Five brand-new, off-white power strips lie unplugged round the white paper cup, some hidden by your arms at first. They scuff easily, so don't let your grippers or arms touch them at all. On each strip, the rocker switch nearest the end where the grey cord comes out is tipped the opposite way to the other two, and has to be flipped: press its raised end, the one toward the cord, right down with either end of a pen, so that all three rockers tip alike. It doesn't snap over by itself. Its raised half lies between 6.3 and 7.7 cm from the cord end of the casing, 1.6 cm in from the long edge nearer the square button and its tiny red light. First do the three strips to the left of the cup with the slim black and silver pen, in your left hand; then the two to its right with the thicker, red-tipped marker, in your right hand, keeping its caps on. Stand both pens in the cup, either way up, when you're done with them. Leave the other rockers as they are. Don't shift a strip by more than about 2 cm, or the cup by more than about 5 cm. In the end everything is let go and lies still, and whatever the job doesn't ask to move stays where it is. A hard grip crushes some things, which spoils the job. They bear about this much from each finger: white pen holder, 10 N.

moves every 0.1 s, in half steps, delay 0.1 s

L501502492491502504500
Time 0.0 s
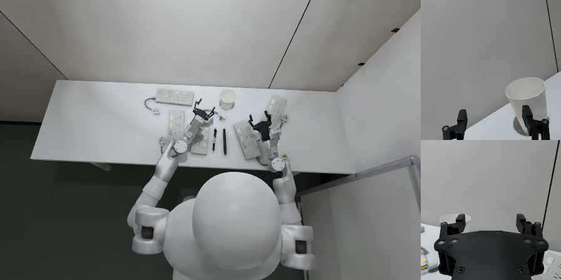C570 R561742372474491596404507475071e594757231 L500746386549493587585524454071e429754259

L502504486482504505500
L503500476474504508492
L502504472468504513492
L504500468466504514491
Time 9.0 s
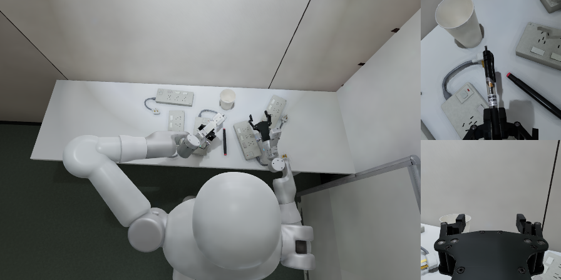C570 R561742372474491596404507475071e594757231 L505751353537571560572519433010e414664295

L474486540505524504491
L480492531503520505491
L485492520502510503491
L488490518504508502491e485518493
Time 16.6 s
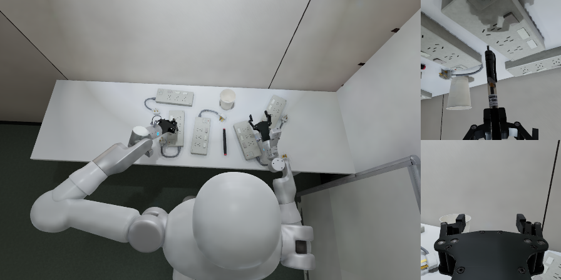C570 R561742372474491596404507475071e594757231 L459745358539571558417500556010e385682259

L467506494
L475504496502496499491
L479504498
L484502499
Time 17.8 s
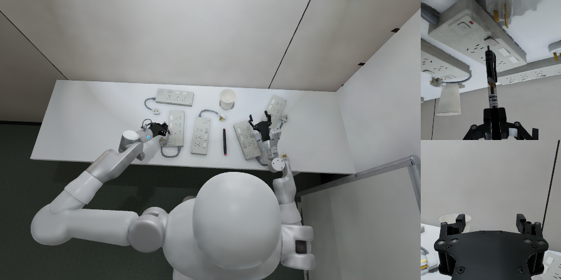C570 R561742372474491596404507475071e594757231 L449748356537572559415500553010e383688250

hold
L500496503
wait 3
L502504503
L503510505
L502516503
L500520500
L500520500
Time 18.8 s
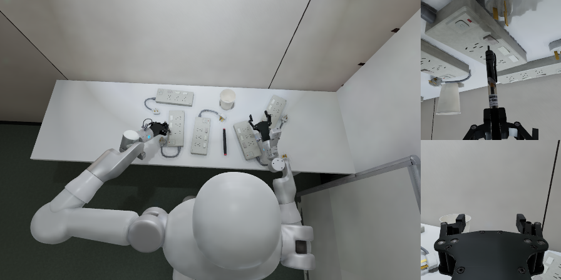C570 R561742372474491596404507475071e594757231 L449749357537571560415500553010e383687251

L499520498
L499516498
L498514497
L497514495
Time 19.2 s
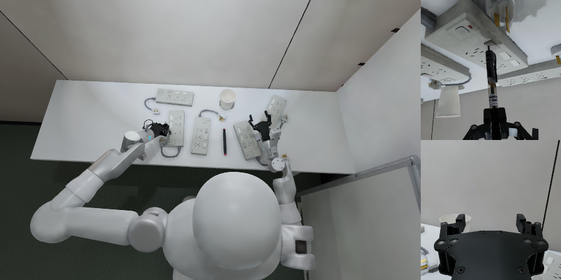C570 R561742372474491596404507475071e594757231 L449751357537571560415500553010e383687252

L495516493
L494518492
L496518491
L495520489
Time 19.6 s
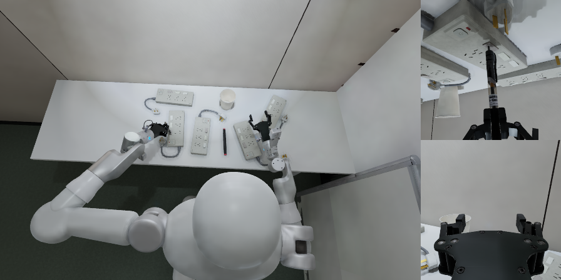C570 R561742372474491596404507475071e594757231 L449752357537570561415499553010e383687252

L496520488
L496520488
L496520488
L496522488
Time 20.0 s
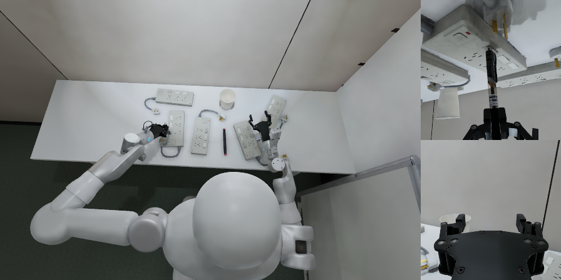C570 R561742372474491596404507475071e594757231 L448753357537570561415499553010e383688251

L495524486
L500500500500500500491
hold
hold
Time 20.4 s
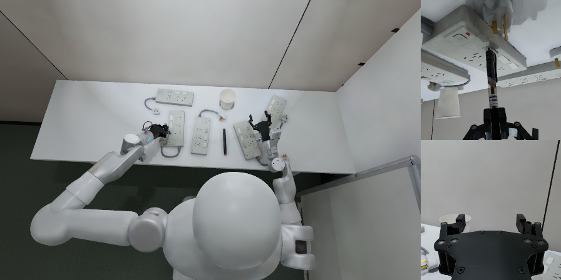C570 R561742372474491596404507475071e594757231 L448753357538569562415499553010e383688250

L499504498
L499504498
L498484511500498500491
L497462524500494500491
L494456551501490502491
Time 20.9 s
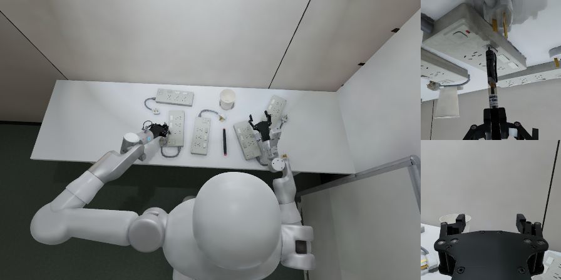C570 R561742372474491596404507475071e594757231 L448752358537570561414500552010e384687252

L495462567501490502491
L495470569501490502491
L494478572502488499491
L493486573500488500491
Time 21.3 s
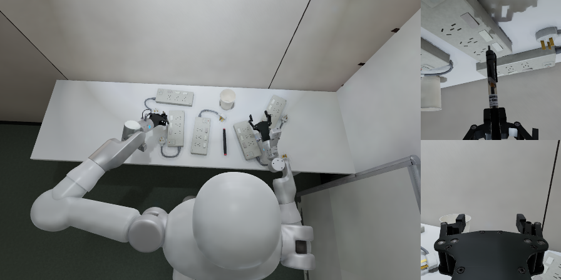C570 R561742372474491596404507475071e594757231 L447745370532570564411500545010e386681262

L493490571498488501491e523490557
L494492572501488502491e526496558
L496500571500488500491
L495502569500488500491
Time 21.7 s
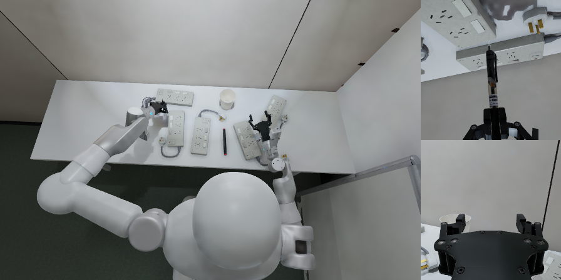C570 R561742372474491596404507475071e594757231 L445743385526571566407500536010e391678273

L494500572500488500491
L493504573500488500491
L494504572500488500491
L496506571500488500491
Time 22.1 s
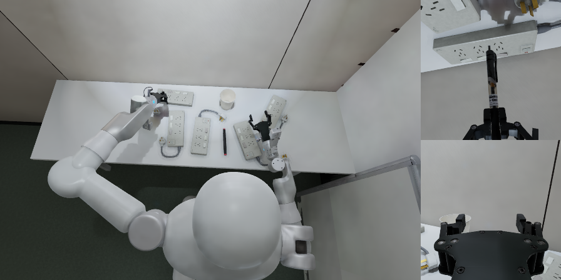C570 R561742372474491596404507475071e594757231 L444743399520571568404500528010e399676284

L496508571500488500491
L495508567500490500491
L497506541500494500491
L499508533500494500491
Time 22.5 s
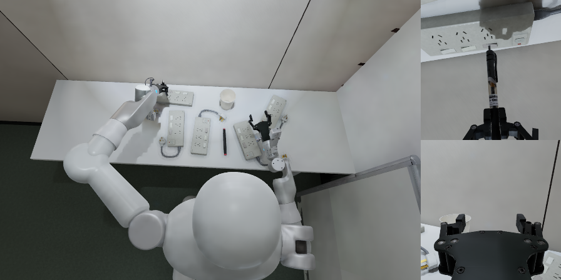C570 R561742372474491596404507475071e594757231 L443744411515571569402500521010e407677293

L499510533
L500512532500498500491
L497510524500496500491
L499508520
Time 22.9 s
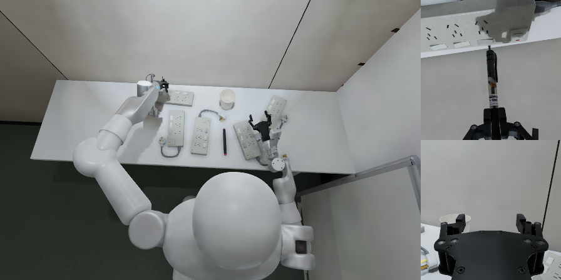C570 R561742372474491596404507475071e594757231 L442746418512571569402500518010e413679298

L500506517
L499506516
L499506516500498500491
L500506514
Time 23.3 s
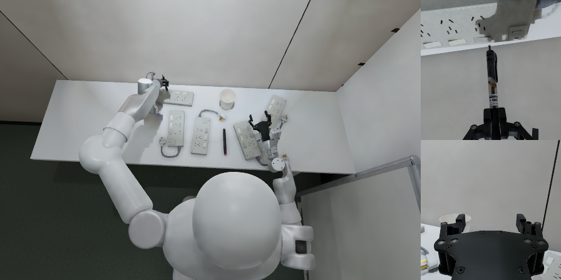C570 R561742372474491596404507475071e594757231 L442747422512571569401500517010e416680301

L501504512
L500502507
hold
hold
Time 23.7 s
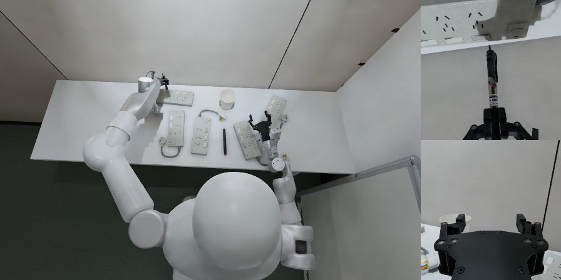C570 R561742372474491596404507475071e594757231 L442748424511571569401500516010e418681302

hold
L504508499
L506512501
L506514501
L504514502
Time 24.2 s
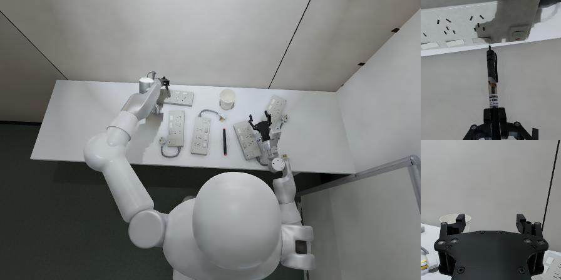C570 R561742372474491596404507475071e594757231 L442749424511571569401500516010e418681303

L501510502
L502510499
L500512500
L500512500
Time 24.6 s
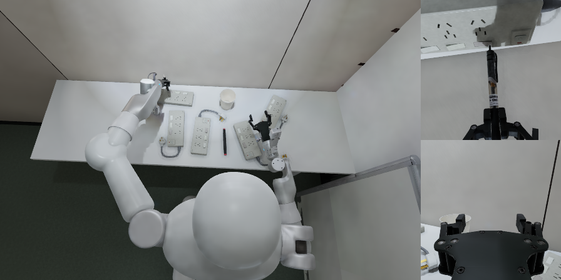C570 R561742372474491596404507475071e594757231 L443751424511571570401500516010e419682303

L500514497
L501514494
L500516493
L500516490
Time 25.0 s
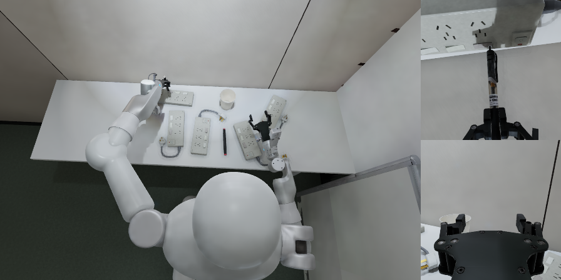C570 R561742372474491596404507475071e594757231 L443752424511570570401500516010e419683303

L500518490
L500518490
L499518488
L499520488
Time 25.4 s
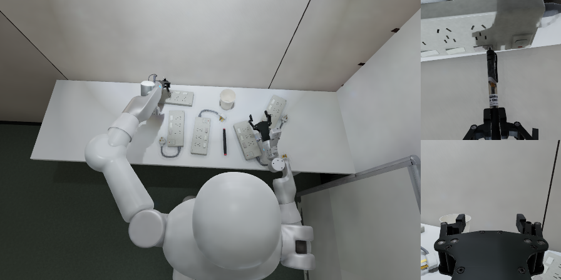C570 R561742372474491596404507475071e594757231 L443753423511570570401500516010e418683303

L499522488
L498526487
L499528484
L500500500500500500491
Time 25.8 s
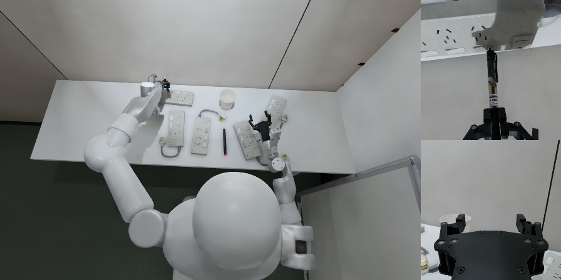C570 R561742372474491596404507475071e594757231 L442753423512569571401500516010e417683302

hold
hold
L500504497
L500504497
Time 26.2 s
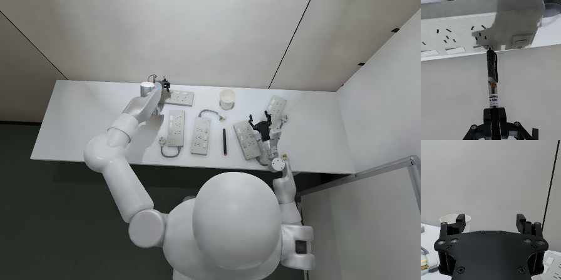C570 R561742372474491596404507475071e594757231 L442753423512569571401500516010e417683302

L509476496
L518448495500504500491
L553422492499510496491
L578412489501514494491
L586428491501514494491
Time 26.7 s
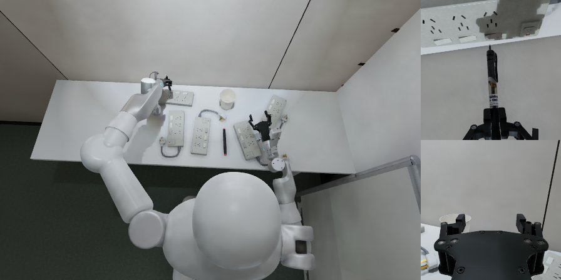C570 R561742372474491596404507475071e594757231 L446746421514571569402501519010e417680301

L576450490500512497491
L571462489500510497491
L551470493500508497491
L553474492500508497491
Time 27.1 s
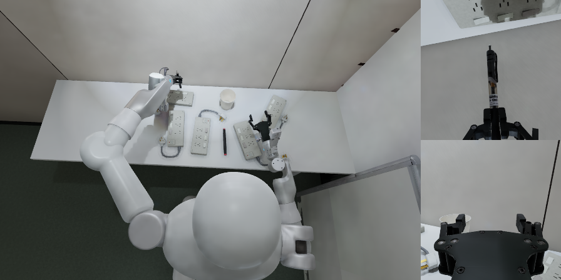C570 R561742372474491596404507475071e594757231 L463736419522571567404503528010e419675302

L562474491499510496491
L577470488499512496491
L554474494500508497491
L554478494499508498491
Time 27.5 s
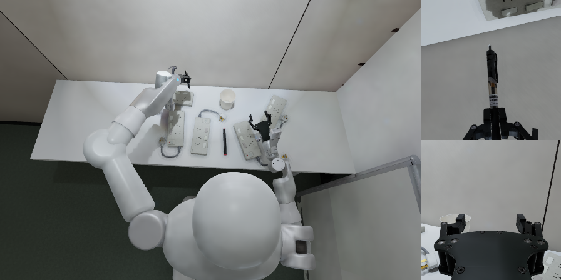C570 R561742372474491596404507475071e594757231 L475732416527571565406506534010e422673303

L564478490498510497491
L575474489499512496491
L551480493500508497491
L551482493500508497491
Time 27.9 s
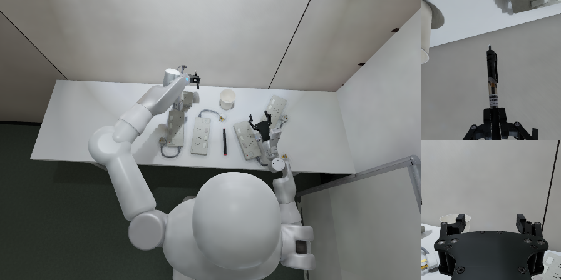C570 R561742372474491596404507475071e594757231 L487730414533572561409507540010e427672305

L562482491499508498491
L577480488499510498491
L554482494500508497491e521506509
L553486495500506497491e521508509
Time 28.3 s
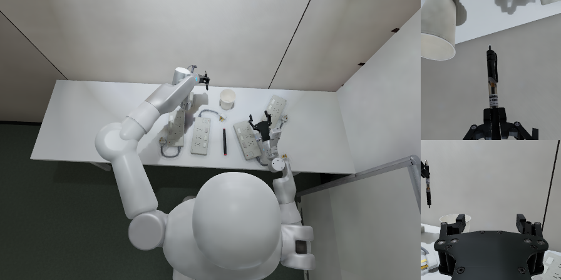C570 R561742372474491596404507475071e594757231 L499727412537573558411509546010e432671307

L562492491498506497491
L576492486498510497491
L553490492499506498491
L543496495499504498491
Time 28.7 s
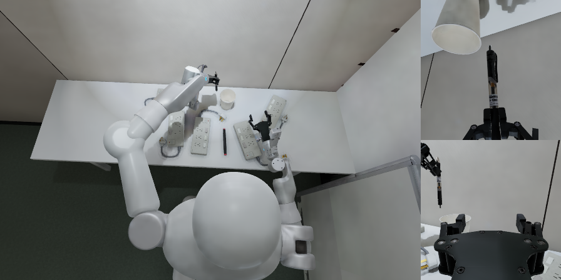C570 R561742372474491596404507475071e594757231 L511726410541573555414510550010e438672309

L540496494
L539498492
L531498495502502499491
L526498499
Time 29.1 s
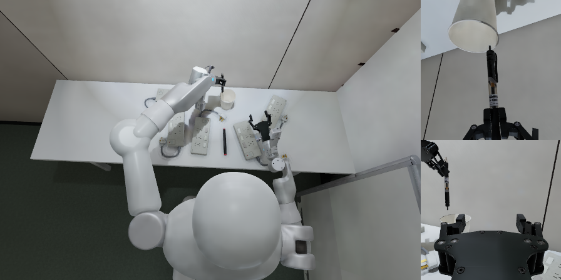C570 R561742372474491596404507475071e594757231 L518726408542573554415511552010e442672310

L519498499499502498491
L517496500
L514496500
L518496497
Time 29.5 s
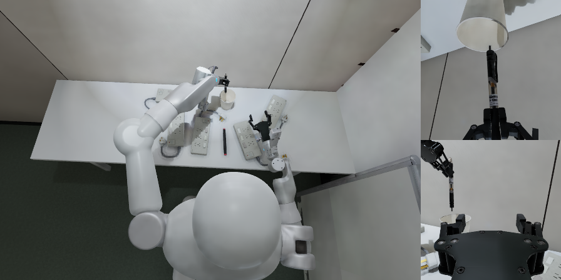C570 R561742372474491596404507475071e594757231 L522726408543573553416511553010e445672310

L516496499502502499491
L512496499
L504496502
L502498503
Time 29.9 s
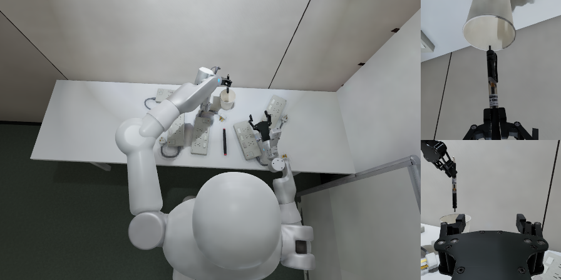C570 R561742372474491596404507475071e594757231 L524726407544573553416511554010e446672311

hold
hold
L501496502
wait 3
L500524500
L500552497
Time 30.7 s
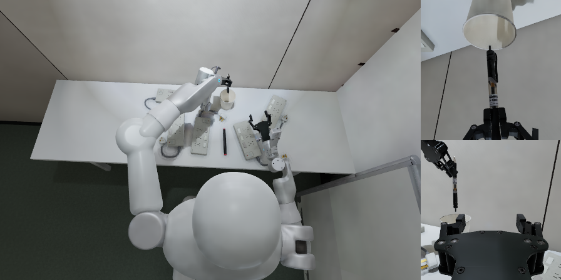C570 R561742372474491596404507475071e594757231 L525726407544572553416511553010e446673311

L498578494
L498582497
L498570497
L499562496
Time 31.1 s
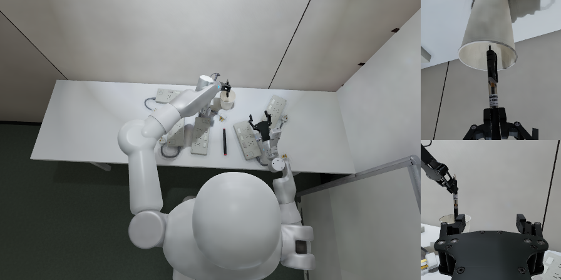C570 R561742372474491596404507475071e594757231 L525739407544572553416511553010e446678312

L500552497
L502548496
L499538498
L499524498
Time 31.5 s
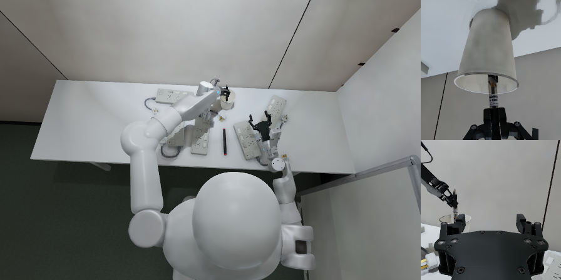C570 R561742372474491596404507475071e594757231 L525748407544572553416512553010e446683312

L499520498
L500518500
L499522498
L499520498
